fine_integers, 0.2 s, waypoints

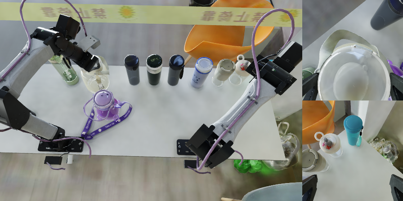R 216 -518 328, 51 -48 -72, -69 -73 0, 88. L 322 175 235, 30 -28 -91, -63 -78 3, 81. Camera -177 -99 926, 42 1 -91, 3 -100 0
21590,-51795,32770,24892,-9946,10138,8839,32217,17455,23453,27517,-9594,5801,8068

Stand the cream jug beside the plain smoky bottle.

21641,-51798,32772,25022,-9880,10084,8960,36772,12884,22237,28083,-7769,7214,3988
